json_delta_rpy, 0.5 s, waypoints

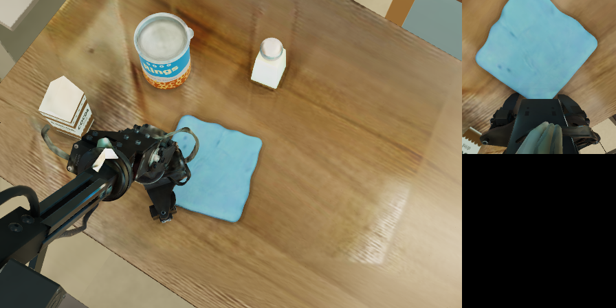R 229 22 13, 2 0 -100, -62 -79 -1, 51. Camera 119 -157 765, 24 16 -96, 55 -83 0

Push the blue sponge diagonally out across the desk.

{"arm": {"position": {"x": 56.6, "y": -47.3, "z": -4.3}, "rotation": {"roll": -0.1, "pitch": 0.7, "yaw": -9.3}}}
